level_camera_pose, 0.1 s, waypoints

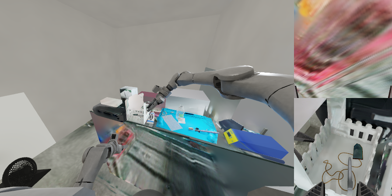R 15 387 629, -64 77 3, 1 -3 100, 42. L -236 694 501, -1 76 65, 100 0 0, 119. Base. Camera 490, 0 41 91, 100 0 0
R504597407436577503501497600042 L441673375499576565600500500119 B500500500

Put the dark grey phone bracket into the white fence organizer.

R524594401449586502480486597042 L441673375499575566600501501119
